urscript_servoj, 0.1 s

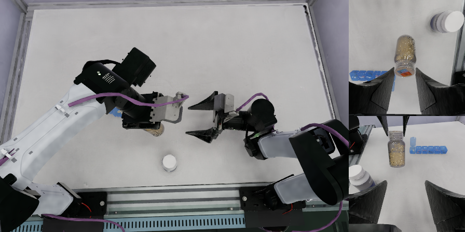R joints 21 96 17 77 -61 -1, 232 -58 100, 13 99 -2, 99 -13 -3, 75. L joints -39 93 81 -66 22 57, 225 77 139, -9 -40 -91, -99 16 3, 40. Camera 30 1 795, 30 -1 -95, -3 -100 0
servoj([0.3649, 1.6721, 0.2923, 1.3373, -1.0692, -0.0111]) # right
rq_move(38) # right
servoj([-0.6842, 1.6304, 1.4098, -1.1438, 0.3859, 1.0012]) # left
rq_move(140) # left

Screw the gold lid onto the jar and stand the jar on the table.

servoj([0.4792, 1.6758, 0.5211, 0.9276, -0.9434, -0.0644]) # right
rq_move(37) # right
servoj([-0.8014, 1.6189, 1.3580, -1.2646, 0.1023, 1.0628]) # left
rq_move(175) # left
